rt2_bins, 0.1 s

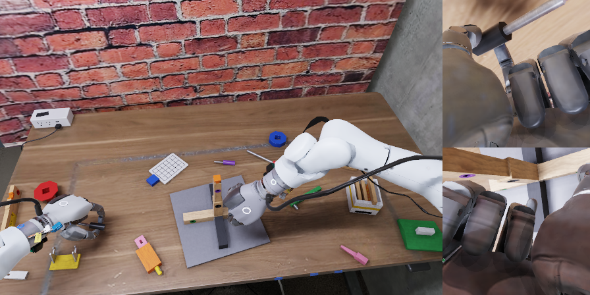R 458 -55 120, 67 6 -74, 31 -93 21, 57, tips -65 -132 232, -62 -200 233, -26 -147 132, -5 -150 127, 11 -158 120. L 484 352 59, 6 -11 -99, 97 -21 9, 17, tips -69 155 214, -69 180 215, -34 149 119, -14 153 120, 4 157 115. Camera 41 66 873, 64 -10 -76, -15 -99 0

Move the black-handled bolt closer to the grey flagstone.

0 128 128 128 128 128 128 93 128 128 128 128 128 128 128 128 128 128 128 128 128 128 128 132 124 126 124 131 128 255 128 128 128 128 128 128 128 128 128 128 128 128 128 128 128
